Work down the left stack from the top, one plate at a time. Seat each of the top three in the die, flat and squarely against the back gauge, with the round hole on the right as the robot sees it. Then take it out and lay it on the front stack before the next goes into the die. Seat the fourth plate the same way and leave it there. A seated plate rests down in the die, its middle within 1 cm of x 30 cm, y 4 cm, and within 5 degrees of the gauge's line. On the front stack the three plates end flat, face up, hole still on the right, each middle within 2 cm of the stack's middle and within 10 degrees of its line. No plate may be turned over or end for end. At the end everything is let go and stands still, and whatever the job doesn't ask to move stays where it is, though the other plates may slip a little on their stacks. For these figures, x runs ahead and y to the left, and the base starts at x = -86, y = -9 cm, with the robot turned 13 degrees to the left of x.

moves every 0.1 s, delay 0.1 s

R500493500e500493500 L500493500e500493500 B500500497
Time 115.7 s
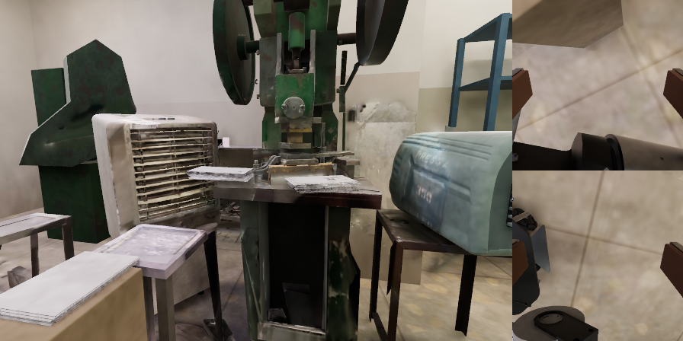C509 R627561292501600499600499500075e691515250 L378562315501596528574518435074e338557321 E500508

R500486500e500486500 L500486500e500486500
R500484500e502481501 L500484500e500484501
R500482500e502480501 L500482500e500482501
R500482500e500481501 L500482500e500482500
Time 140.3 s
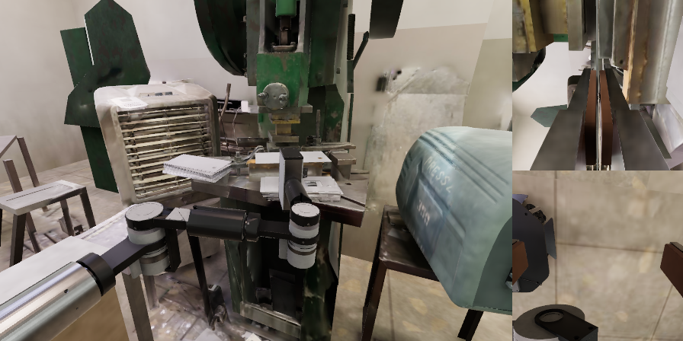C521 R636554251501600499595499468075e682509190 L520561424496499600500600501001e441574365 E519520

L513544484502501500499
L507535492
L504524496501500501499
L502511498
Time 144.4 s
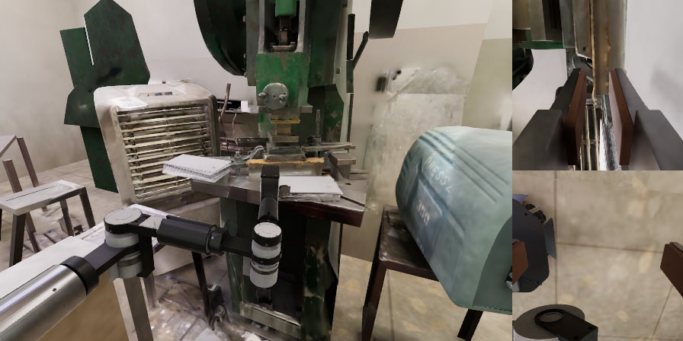C521 R636554251501600499595499468075e682509190 L508571427509503600498600497012e420579371 E519520

L448489534494507502500
L448489533495507501500
L447490534495506501500
L447492534494507501500
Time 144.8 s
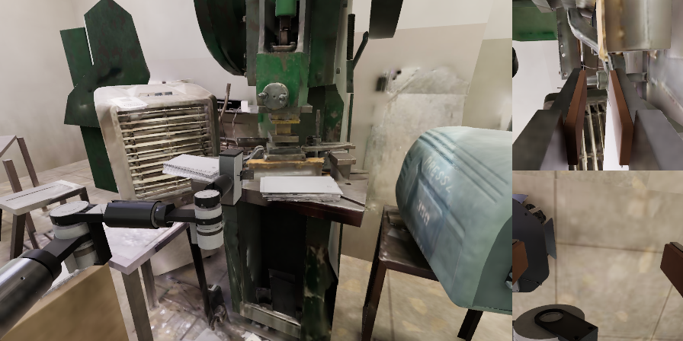C521 R636554251501600499595499468075e682509190 L486567442521512597495599489012e389577374 E519520

L447493532495507501500
L446495532495506501500
L446497532494507501500
L446498532495507501500
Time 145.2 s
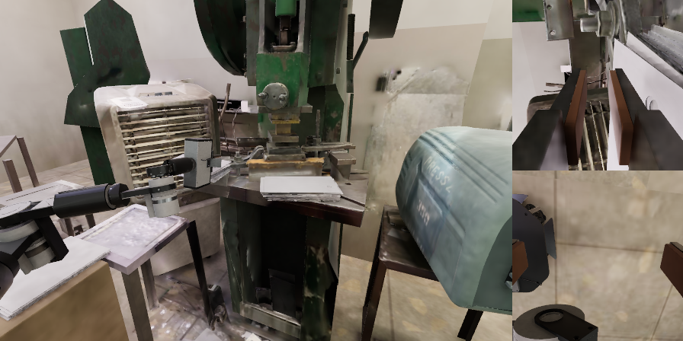C521 R636554251501600499595499468075e682509190 L461565457535523591490597479012e359574368 E519520

L449500530495506501500
L452502527495506501500
L468506517497504501500
L483511509
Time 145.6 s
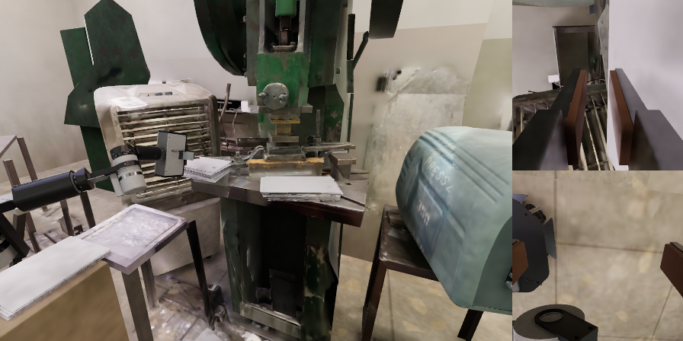C521 R636554251501600499595499468075e682509190 L442567468542529586487596474012e344572361 E519520

L494512504
L498511501
L500506500
hold
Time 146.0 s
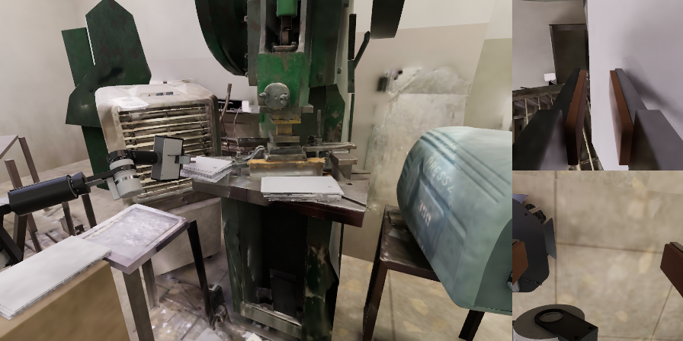C521 R636554251501600499595499468075e682509190 L441571469542529586487596474012e342574360 E519520

hold
hold
L498500497
L497501494
L495501490
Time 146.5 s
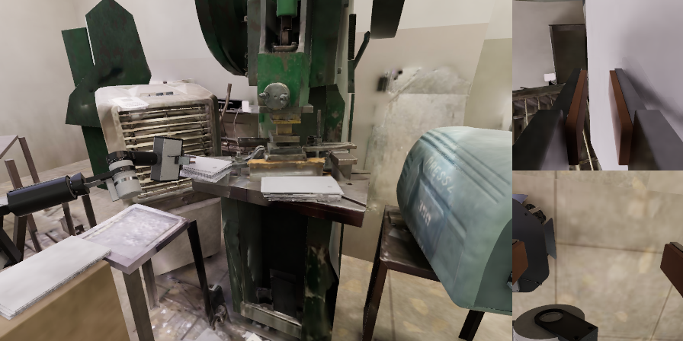C521 R636554251501600499595499468075e682509190 L441571468542529586487596474012e341574359 E519520

L493500487
L492501486
L493501486
L493500487
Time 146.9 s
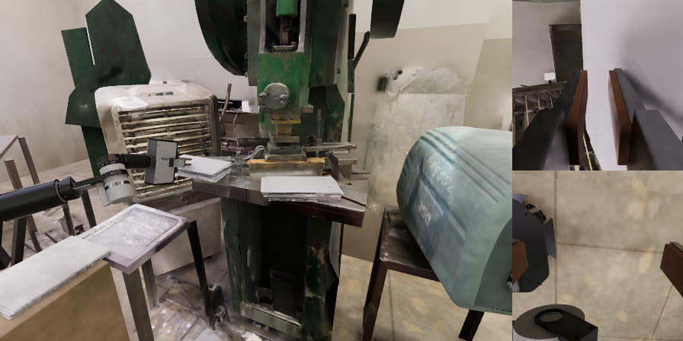C521 R636554251501600499595499468075e682509190 L438571462542529586487596474011e337575356 E519520

L492500487
L495497490
L497494495
L492495493502500499500
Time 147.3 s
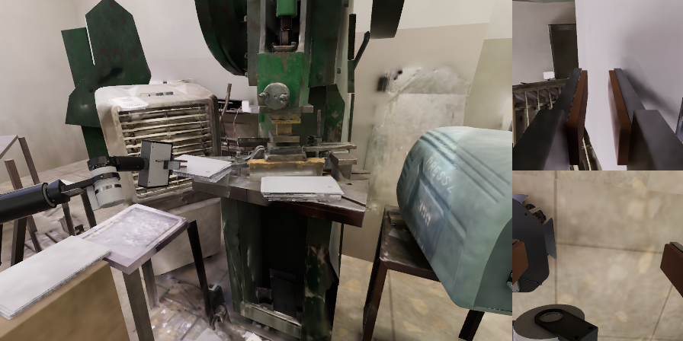C521 R636554251501600499595499468075e682509190 L435571458542529586487596474011e333576352 E519520

L487498490504499498500
L478501485507497496500
L472501480509497495500
L478506485509498496500
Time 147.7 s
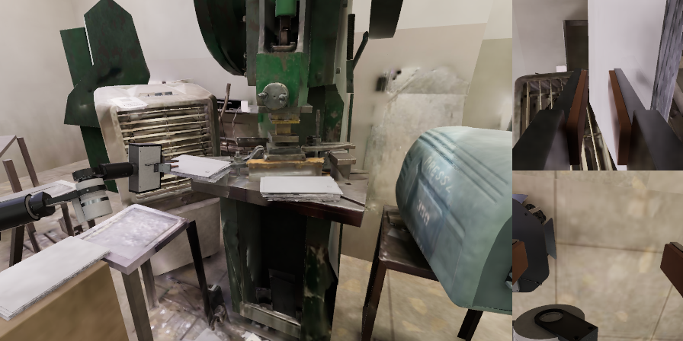C521 R636554251501600499595499468075e682509190 L428570452541519589492598482011e327580347 E519520

L485508491509498496500
L493511495509499497500
L498512498509500497500
L499512499508500497500
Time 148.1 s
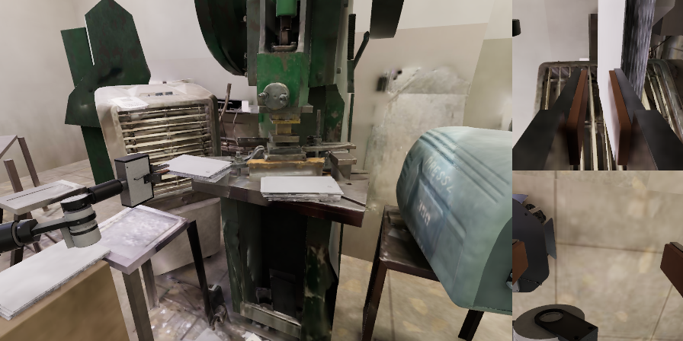C521 R636554251501600499595499468075e682509190 L423573448540501592500600499011e321590338 E519520

L499511500507500498500e503524494
L500506500503500499500
L500503500
hold
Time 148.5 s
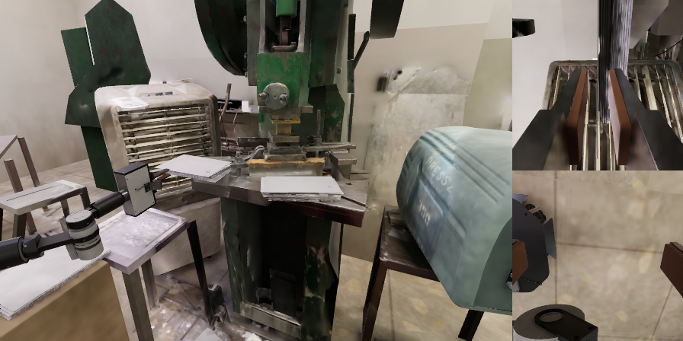C521 R636554251501600499595499468075e682509190 L423576448540495591502600505011e322597337 E519520

hold
L503499505
L505499510
L506498511
L507498511
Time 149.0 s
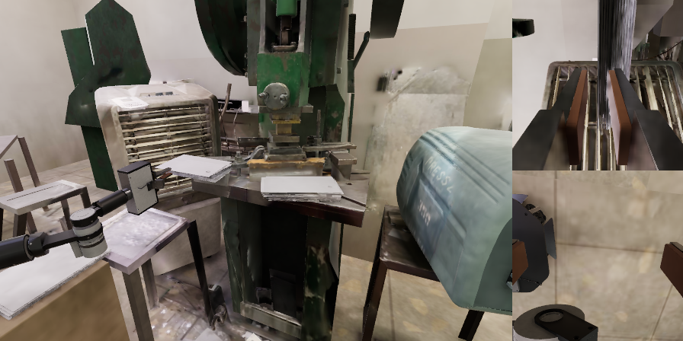C521 R636554251501600499595499468075e682509190 L424575451540495591502600505011e324597338 E519520

L505499508
L502499505
L501499503500500500488
L500499501500500500488
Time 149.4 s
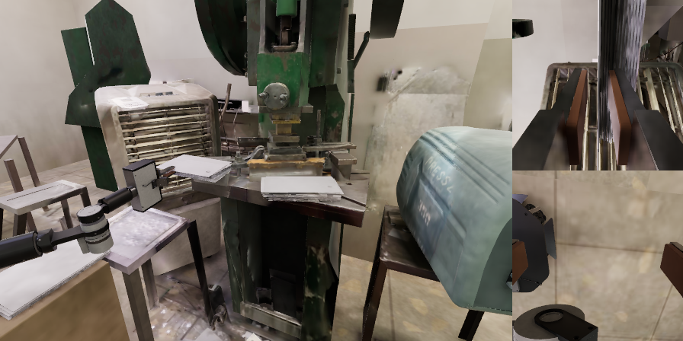C521 R636554251501600499595499468075e682509190 L426575454540495591502600505001e326597341 E519520

hold
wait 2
L499488499499499501499
L499477498497499501499
L500472498497500500499
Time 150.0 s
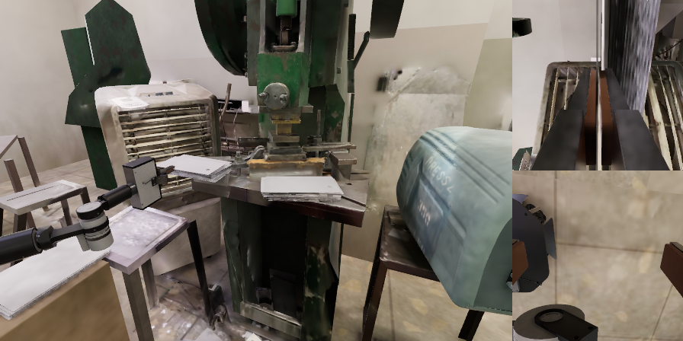C521 R636554251501600499595499468075e682509190 L426572454539497592501600503001e326595342 E519520

L499472498498501501499
L499483498
L500494499
hold
